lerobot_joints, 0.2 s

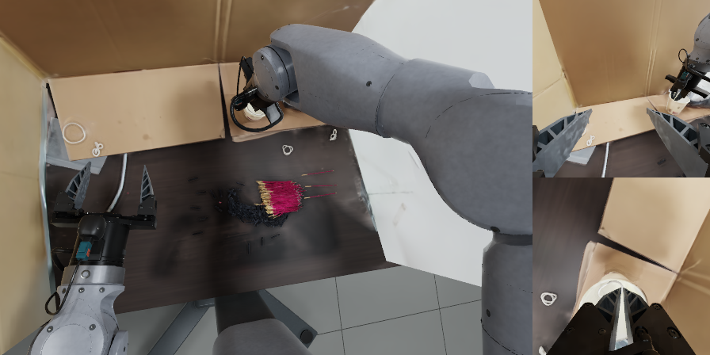R joints 9 -90 -67 -63 60 4 33, 513 -60 69, 16 8 -98, 89 42 18, 2. L joints 138 -65 -92 -135 -20 11 8, 351 202 196, 95 -13 -29, -14 -99 -1, 83. Camera 271 68 713, 9 -22 -97, -10 -97 21
{"right_j1.pos": 9.5, "right_j2.pos": -90.3, "right_j3.pos": -67.4, "right_j4.pos": -63.0, "right_j5.pos": 60.2, "right_j6.pos": 3.7, "right_j7.pos": 32.7, "right_grip.pos": 2, "left_j1.pos": 138.5, "left_j2.pos": -65.1, "left_j3.pos": -91.7, "left_j4.pos": -134.8, "left_j5.pos": -19.5, "left_j6.pos": 10.6, "left_j7.pos": 8.1, "left_grip.pos": 100}

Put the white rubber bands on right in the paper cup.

{"right_j1.pos": 8.1, "right_j2.pos": -90.4, "right_j3.pos": -67.5, "right_j4.pos": -61.7, "right_j5.pos": 59.9, "right_j6.pos": 3.7, "right_j7.pos": 32.4, "right_grip.pos": 0, "left_j1.pos": 138.5, "left_j2.pos": -65.1, "left_j3.pos": -91.7, "left_j4.pos": -134.8, "left_j5.pos": -19.5, "left_j6.pos": 10.6, "left_j7.pos": 8.1, "left_grip.pos": 100}
